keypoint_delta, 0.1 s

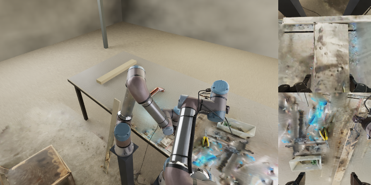R 478 743 754, 30 87 39, -80 1 60, 87. L 277 1184 872, -6 100 -6, -72 0 70, 72. Camera 1220, 0 62 78, 100 0 0

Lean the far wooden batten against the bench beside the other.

R500500500504500497496500503 L500498501529500472473500527
